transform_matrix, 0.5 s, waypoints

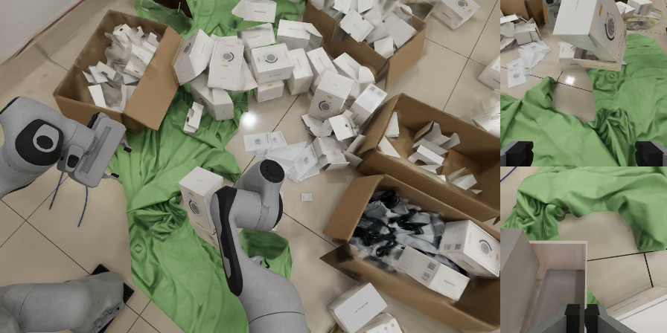R 524 155 202, -25 27 -93, 95 -11 -29, 3. L 403 484 340, 17 -55 -82, -95 -30 1, 78. Camera 386 12 1092, 28 18 -94, 56 -83 1
right matrix: 0.177 0.951 -0.255 0.524 0.958 -0.107 0.266 0.155 0.226 -0.291 -0.930 0.202; gripper: 0.003
left matrix: 0.253 -0.952 0.171 0.403 -0.779 -0.305 -0.548 0.484 0.574 0.005 -0.819 0.340; gripper: 0.078

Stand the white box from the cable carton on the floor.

right matrix: 0.364 0.930 -0.042 0.578 0.796 -0.288 0.532 0.200 0.483 -0.227 -0.846 0.178; gripper: 0.001
left matrix: 0.252 -0.952 0.170 0.403 -0.779 -0.305 -0.548 0.484 0.574 0.006 -0.819 0.340
